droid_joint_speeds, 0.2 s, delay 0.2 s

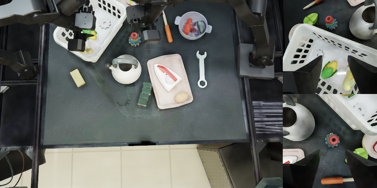R joints -7 123 111 -59 -5 -23, 119 3 138, 1 33 -94, 99 14 6, 44. L joints 11 72 64 -52 -1 32, 104 183 173, 18 -47 -87, -95 16 -28, 44. Camera -314 19 961, 20 -1 -98, -5 -100 0

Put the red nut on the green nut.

done
